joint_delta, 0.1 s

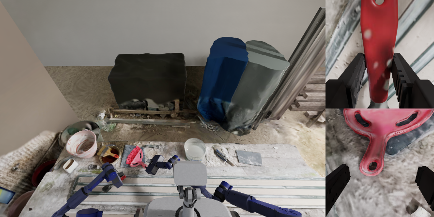R joints -33 113 48 -53 15 47 -20, 482 235 61, 34 59 -73, 88 -47 3, 61. L joints 37 49 -49 -113 -48 98 7, 341 445 85, 3 -4 -100, -81 -59 0, 22. Camera -50 74 1318, 68 3 -74, 3 -100 -2

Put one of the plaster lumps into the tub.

R570461527510598612389499 L500500500500500500500478
